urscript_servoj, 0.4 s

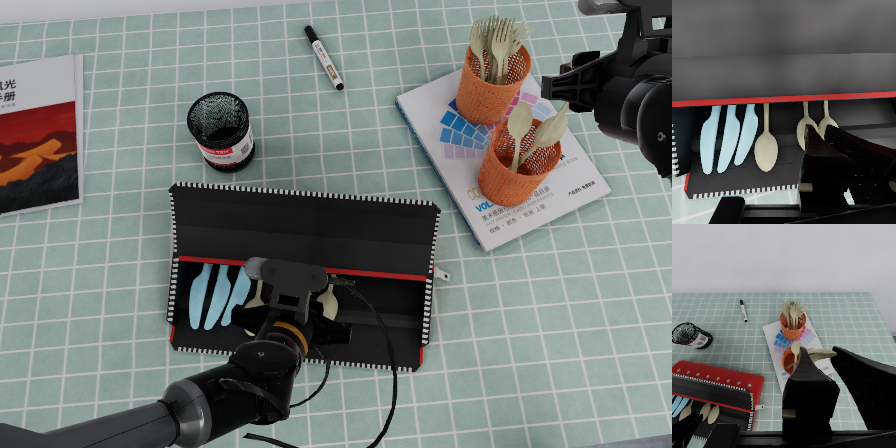R joints -1 79 -85 3 54 0, 404 -317 304, 68 0 -73, -1 -100 -1, 31. L joints -65 97 -53 60 33 -92, 264 4 52, 56 -17 -81, -28 -96 2, 18. Camera 66 -28 785, 38 -3 -92, -11 -99 -1
servoj([-0.0189, 1.3868, -1.4910, 0.0515, 0.9400, 0.0057]) # right
rq_move(176) # right
servoj([-1.1290, 1.6875, -0.9193, 1.0399, 0.5766, -1.6045]) # left
rq_move(209) # left

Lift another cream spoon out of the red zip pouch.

servoj([-0.0379, 1.4253, -1.5366, 0.0458, 1.0025, 0.0375]) # right
rq_move(255) # right
servoj([-1.1048, 1.7263, -0.9230, 1.0993, 0.5635, -1.6469]) # left
rq_move(207) # left
